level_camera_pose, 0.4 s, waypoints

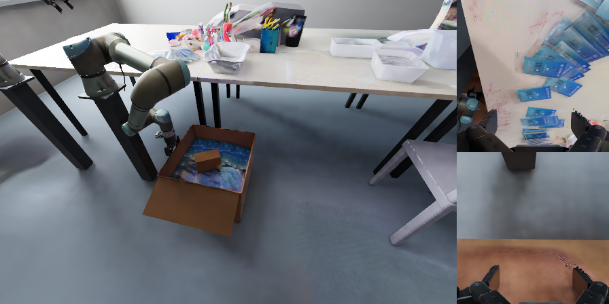R -377 883 848, 0 100 0, 27 0 96, 87. L -969 176 1376, 57 82 -8, 14 0 99, 88. Camera 450, -2 72 69, 100 2 0
R406721462500600500527500596087 L258544594557582492514500599088

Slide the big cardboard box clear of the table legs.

R406721462500600500527500596088 L258544594557582492514500599087
